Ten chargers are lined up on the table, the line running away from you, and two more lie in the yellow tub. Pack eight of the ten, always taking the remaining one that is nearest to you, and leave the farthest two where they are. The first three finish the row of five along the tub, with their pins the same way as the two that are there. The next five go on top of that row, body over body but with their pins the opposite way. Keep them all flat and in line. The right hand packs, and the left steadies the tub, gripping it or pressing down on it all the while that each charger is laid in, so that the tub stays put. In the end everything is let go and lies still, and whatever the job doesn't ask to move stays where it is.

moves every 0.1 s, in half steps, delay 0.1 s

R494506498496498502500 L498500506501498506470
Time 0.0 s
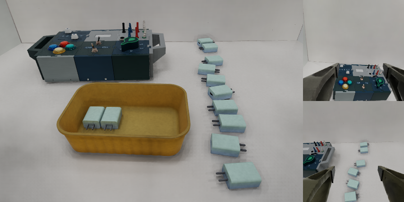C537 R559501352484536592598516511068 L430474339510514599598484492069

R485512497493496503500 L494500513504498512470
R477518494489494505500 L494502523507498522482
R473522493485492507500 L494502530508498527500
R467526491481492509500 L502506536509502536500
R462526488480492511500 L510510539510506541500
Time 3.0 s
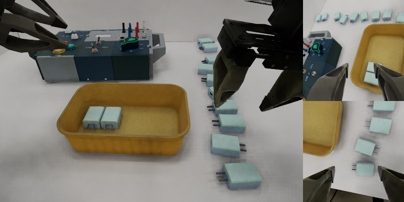C537 R531548311485597518599514507068 L467525330569559541522537410039

R497524476493500485500 L505540452484522506500
R498524479496500488500 L502538452484520506500
R499524484497500490500 L499534456485518504500
R499526484497500490500 L499532456485518504500
R501520488497500493500 L500524466490514503500
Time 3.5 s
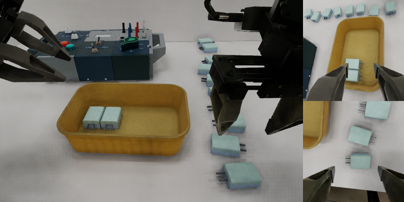C537 R532555305496599512600503506068 L468534319572567520504525403039

R502518490499500494500 L499520470492512501500
R503518492 L500518473493510500500
R503518492500500497500 L499514477494508501500
R506516492 L498512482494506501500
R506514492498500496500 L500512483497506500500
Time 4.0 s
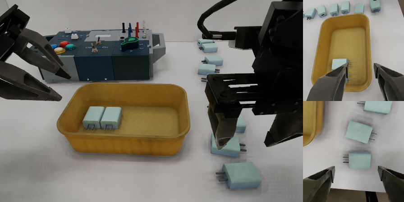C537 R532559304499599511600500506068 L468538315572568512497521402039

R507514493 L500510483497506500500
R506514495 L500510483496506499500
R506512495500500497500 L500510483496506499500
R505506496 L501504488
R504502498 L500500493
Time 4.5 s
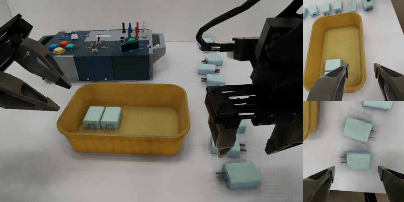C537 R533562303501599510600498507068 L468540312572569507492518402039

L501500496
hold
hold
hold
hold
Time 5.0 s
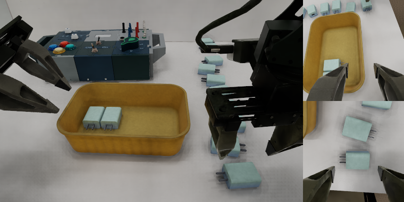C537 R533562302502599510600497507068 L468540312572569506491517402039

hold
hold
hold
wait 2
R502506497 L503510500
R505512496 L504520498
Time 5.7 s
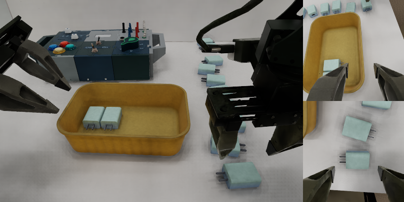C537 R533562302502599510600498507068 L468540312572569507492518402039

R505520496 L505532496
R504524498500502500500 L506540495
R504528498 L508548496
R502528497 L508552496494498501500
R501520498 L505538496494496501500
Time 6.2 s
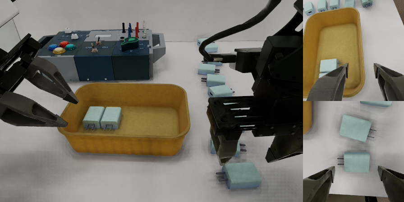C537 R534566302501599511600498505068 L469548312573569507491519402039

R501518498 L501532498
R504516498 L502530501
R503516500 L501530498
R503510500 L503518500
R504510498 L503514502
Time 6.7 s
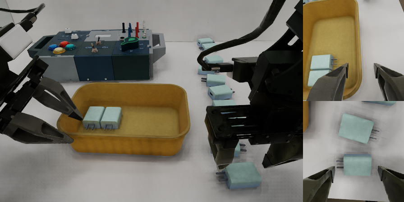C537 R534569302501599511600499506068 L469556311572569506493516402039

R504510498 L505514503
R503510500 L504514505
R504508498 L504512505
R504508498 L504510505
R504510498 L504512505
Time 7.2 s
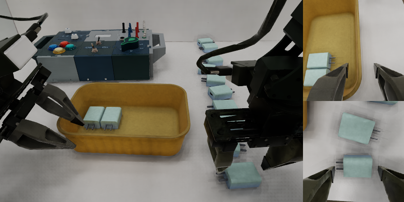C537 R534570302501599511600499506068 L469558311572569506493516402039

R504508498 L502508504
R506506499 L503504502
R504506498 L503502502
R504504498 L503500502
R506504499
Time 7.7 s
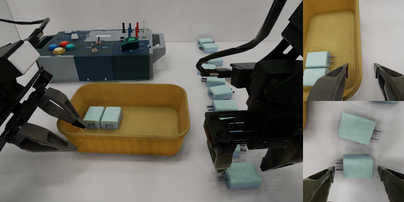C537 R534571302501599511600499506068 L469560312572569507494516401039

R506504499
R503502500
hold
hold
hold
R503502500500500500469 L500500500500500500481
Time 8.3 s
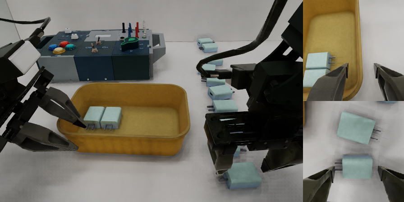C537 R534572302501599511600498506068 L470560312572569506493516402039

R503500500500500500469 L500500500500500500481
R500500500500500500480 L500500500500500500489
R497500500500500500491
R500500500500500500491
R499500502500500500491
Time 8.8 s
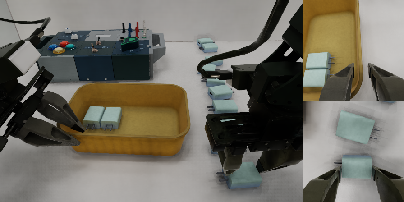C537 R534572301501599511600498506047 L470560312572569506493516402020

hold
R499484502 L500500503
R497468500 L501500506
R493442503 L499500504499500502495
R488424506 L498500503499500502495
R485444507
R476446513502484504490 L499498502500500500495
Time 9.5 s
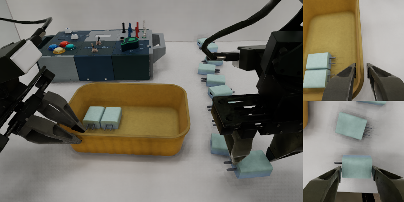C537 R536563301503599510600496506047 L470560312572569506492516402016

R469440517502470504490 L499498502500498500495
R457438526502462504490 L499498502500498500495
R454444531502460504490
R446456538501458506490 L500500500500500500492
R441462542501458506490 L499500502500500500493
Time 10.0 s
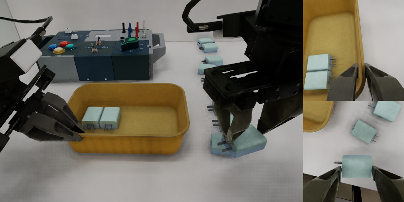C537 R529552305501600510594496535047 L470560312572569506492516402007

R438474542502460504490 L499500502500500500495
R438480542502460504490 L499500502500500500495
R436486546502458504490 L499500502500498500495
R435488547501458506490
R436490546501458506490
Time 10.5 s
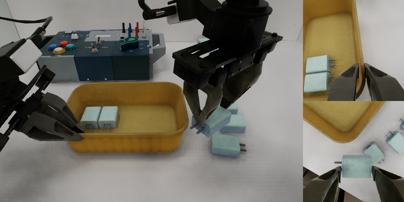C537 R518550313497600508576497565047 L470560312572569505492516402007

R435490544501458506490
R433490546502458504490
R433488546502458504490
R436488546502458504490
R435488547503460507490
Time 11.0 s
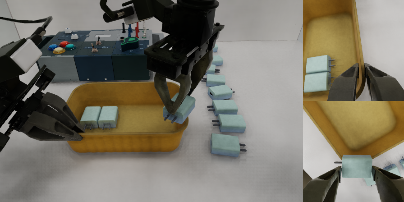C537 R506551320495600505550498587047 L470560313572569506492516402007

R436488546503460507490
R435486547503458507490
R435488547502458504490
R432490548503458507490
R433502546503468507490
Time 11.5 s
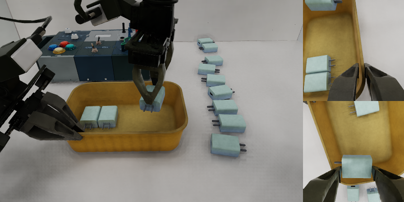C537 R495552328493600502518499598047 L470560313572569506493516402007

R437512544503480507490
R444514539504488505490
R459500527504494505490
R469500520503498507490
R474504516503498507490
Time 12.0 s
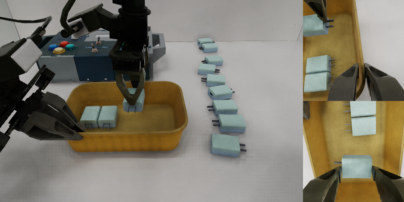C537 R488557332493600501508500600047 L470560313572569506493516402007

R476508517504500508490
R475504514505500506490
R476500513505500506490
R478498514504498508490
R477496516504500508490
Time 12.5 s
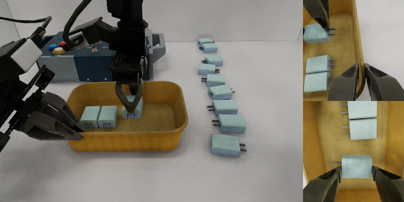C537 R487562333493600501508500600047 L470560313572569506493516402007

R477496516503500507490
R478494514504500505490
R479490512505500506490
R479484512504500508490
R482482512504500508490
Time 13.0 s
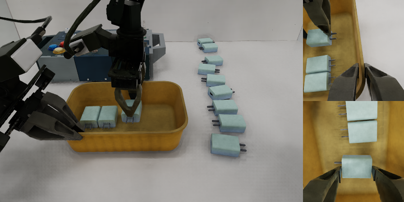C537 R486565334493600501508500600047 L470560313572569506493516402007

R481482509504500505490
R483482510504500505490
R481480509504500505490
R487482508504500505490
R489486505
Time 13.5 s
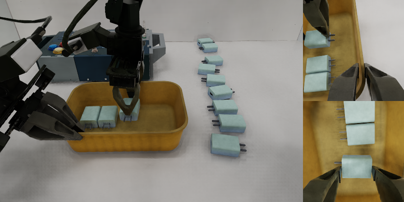C537 R485564335492600501508499600047 L470560313572569506493516402007

R492488504
R492488504
R494490501
R497494500
R497496500
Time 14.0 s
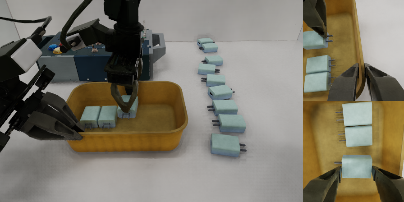C537 R484563335491600502508498600047 L470560313572569506493516402007

hold
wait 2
R495506504502496501490
R491512509502494501490
R490524508502492501490
R498536503503490500490
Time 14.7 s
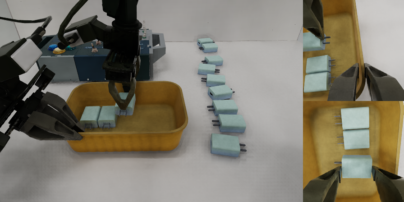C537 R483562337489599504507497600047 L470560313572569506493516402007

R502540501501490498490
R505538496500492497490
R509538494498496496490
R510538492
R510534492496498495490
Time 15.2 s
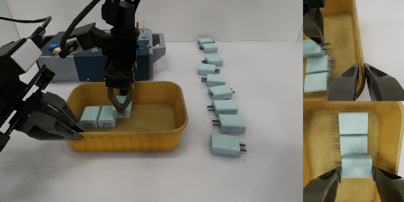C537 R481566338486599506503495600047 L470560313572569506493516402007

R511534491496498495490
R513534492496498495490
R511532491496498495490
R513528492496498495490
R513524492496498495490
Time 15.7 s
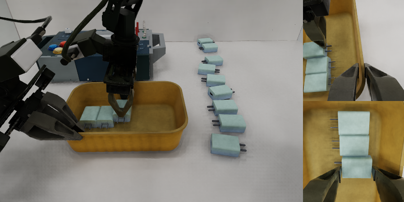C537 R481568338487599506502495600047 L470560313572569506493516402007

R513524492496498495490
R513522492
R513522492
R510516492
R509512494
R508508496
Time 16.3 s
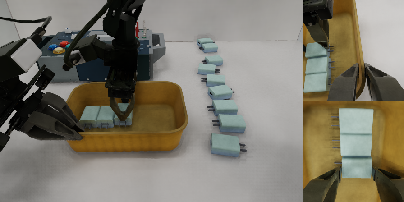C537 R482570337488599505501496600047 L470560313572569506493516402007

R505504496
hold
hold
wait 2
R500500500500500500514
R500500500500500500508
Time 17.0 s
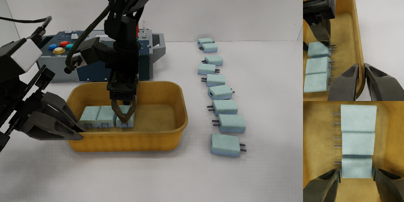C537 R482571337489599504501496600048 L470560313572569506493516402007

R500500500500500500505
hold
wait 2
R500484500
R500470500
R503440500
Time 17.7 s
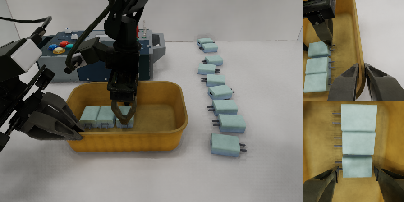C537 R483571336490599503501497600055 L470560313572569506493516402007

R504414501
R526408491503504502500
R544414482503506502500
R548436480500520503513
R547456482499534502513
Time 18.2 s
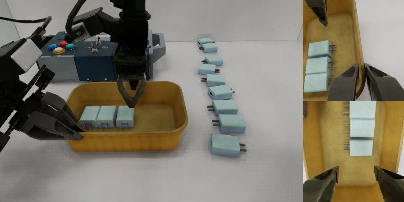C537 R489556333490599504504497600059 L470560313572569506493516402007

R544474487499544502508
R540480489500544500500
R537484489500544500500
R536488486500544500500
R537490489500544500500
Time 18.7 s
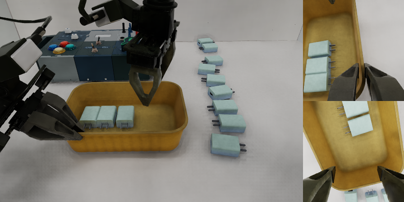C537 R499553329493600505538498593067 L470560313572569506493516402007

R538492488500544500500
R537492489499544502500
R537492489499544502500
R540494489498544499500
R540494489498544499500
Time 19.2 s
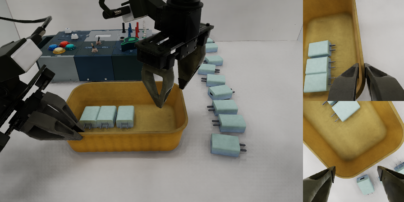C537 R507553327495600505564499577067 L470560313572569506493516402007

R538496488498544499500
R539496486498544499500
R538496488498544499500
R539496486498544499500
R541500487498544499500
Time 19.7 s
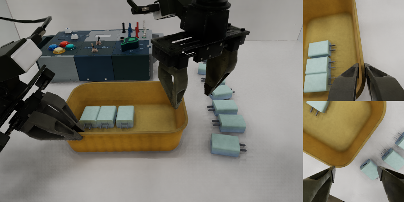C537 R516552323498600504586500550067 L470560313572569506493516402007

R541502487498544499500
R540506489498544499500
R539510486498544499500
R538516488498544499500
R535520488498544499500
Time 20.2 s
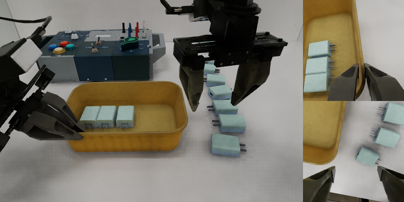C537 R525553320500600502598499518067 L470560313572569506493516402007

R531526490497544498500
R525528493497542498500
R516524494498528499500
R512526496498518496500
R510526497498512496500
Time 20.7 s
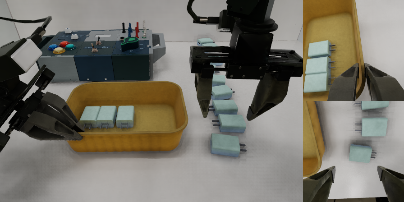C537 R530558318501600501599499490067 L470560313572569506493516402007

R510526497497512498500
R508524499498510499500
R510524497497510498500
R507524497498510496500
R508522496498510496500
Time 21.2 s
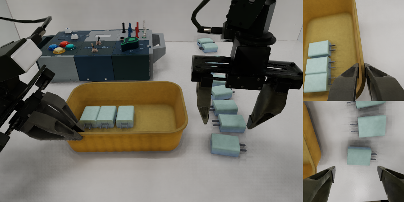C537 R531562317501600500598499482067 L470560313572569506493516402007

R507516497498506499500
R507510497
R507508497
R505508496
R506506499
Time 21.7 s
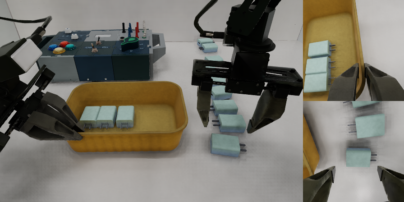C537 R532564317501600500598499479067 L470560313572569506493516402007

R504504498
R503504500
hold
hold
hold
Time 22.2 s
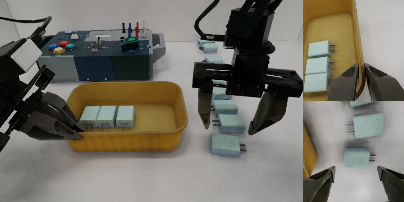C537 R532564317502600499598498479067 L470560313572569506493516402007

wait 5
R502510501
R503520502
R502518501
R502518501
R501518498
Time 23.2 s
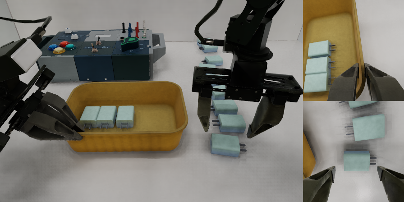C537 R533567317502600499598498478067 L470560313572569506493516402007

R501518498
R501516498
R501516498
R501516498
R500512500
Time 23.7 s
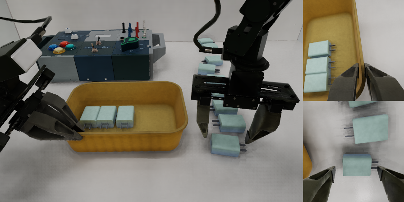C537 R532571317502600499598498479067 L470560313572569506493516402007

R501508498
hold
hold
hold
hold
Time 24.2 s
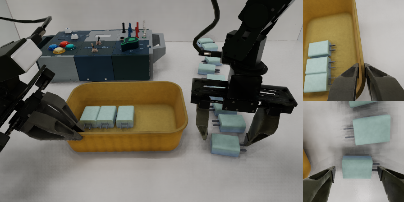C537 R533572317502600499598498479067 L470560313572569506493516402007

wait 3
R500500500501500498470
R500500500501500498470
R500500500500500500481
R498500499500498500491
R498500499500498500491
